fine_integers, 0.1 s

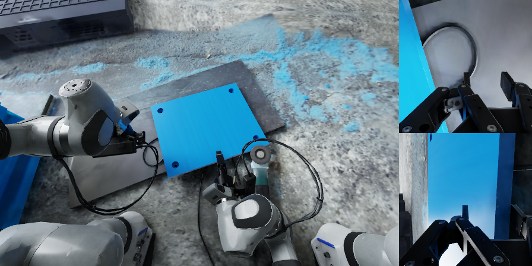R 295 42 51, 88 10 -46, -44 -17 -88, 56. L 314 390 106, -7 -2 -100, -16 99 -1, 44. Camera 104 98 728, 41 5 -91, 5 -100 -3
29532,4153,5072,-17194,13579,-9494,5593,31350,39029,10563,2477,-30648,173,4359

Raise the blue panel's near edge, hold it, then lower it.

30111,4282,4793,-17185,13545,-9490,5629,31348,39035,10571,2480,-30635,184,4362
